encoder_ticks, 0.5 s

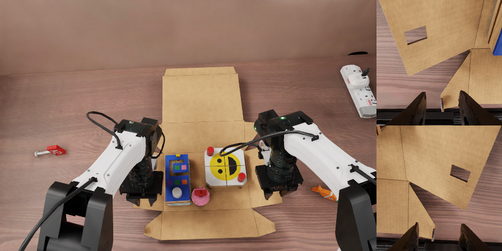R joints 16 103 73 -76 -4 10, 242 -168 92, -29 -3 -96, 7 -100 0, 33. L joints -18 105 72 -76 4 -13, 238 171 85, -33 3 -94, -5 -100 -2, 30. Camera 10 55 898, 49 -1 -87, -4 -100 -1
2234,3224,2880,1183,2006,2158,33,1848,3248,2873,1180,2090,1905,30

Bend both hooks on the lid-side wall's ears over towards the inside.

2058,3247,2941,1458,1848,1983,43,2019,3270,2956,1453,2244,2114,44
